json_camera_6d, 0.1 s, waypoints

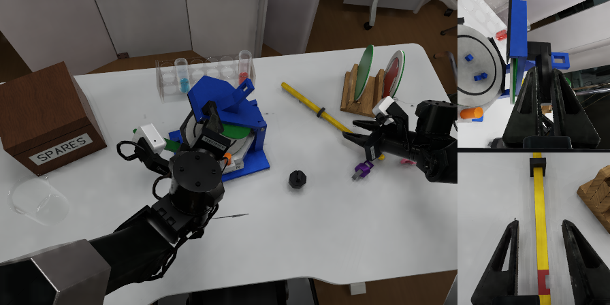R 292 -54 799, -62 -30 72, 69 -65 33, 37. L -31 -48 573, 15 -76 63, 48 -50 -72, 14. Camera 721, 0 -45 -89
{"right": {"position": [0.292, -0.054, 0.799], "rotation": [-0.372, -0.702, -0.608, 0.689, -0.648, 0.326], "gripper": 0.037}, "left": {"position": [-0.031, -0.048, 0.573], "rotation": [-0.865, -0.414, -0.283, 0.477, -0.505, -0.720], "gripper": 0.014}}

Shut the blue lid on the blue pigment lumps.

{"right": {"position": [0.292, -0.054, 0.799], "rotation": [-0.372, -0.699, -0.610, 0.688, -0.649, 0.324], "gripper": 0.038}, "left": {"position": [-0.042, -0.042, 0.581], "rotation": [-0.855, -0.428, -0.293, 0.498, -0.520, -0.694], "gripper": 0.012}}
